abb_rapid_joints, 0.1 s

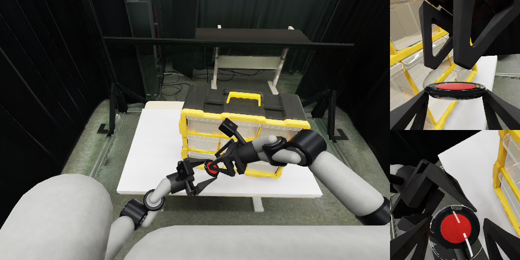R joints 6 45 -20 -142 22 55 -37, 405 -6 219, 17 77 -61, 88 -40 -26, 58. L joints 22 40 -18 -110 4 -31 -38, 399 10 176, 39 -92 -1, -89 -38 -26, 59. Torso joints 627. Camera 64 58 704, 70 0 -72, 0 -100 0
T_ROB_R: MoveAbsJ [5.8,44.9,-19.7,-141.6,21.7,55.2,-37.2], vmax, fine, tool0;
T_ROB_R: g_MoveTo 57.8;
T_ROB_L: MoveAbsJ [22.3,39.9,-18.5,-110.5,3.8,-31.1,-37.7], vmax, fine, tool0;
T_ROB_L: g_MoveTo 58.9;
Set_torso [627.3];

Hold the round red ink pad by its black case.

T_ROB_R: MoveAbsJ [-1.3,44.7,-24.3,-139.8,23.3,60.2,-35.5], vmax, fine, tool0;
T_ROB_R: g_MoveTo 50.7;
T_ROB_L: MoveAbsJ [22.0,39.9,-18.5,-110.5,3.8,-31.3,-37.7], vmax, fine, tool0;
T_ROB_L: g_MoveTo 54.4;
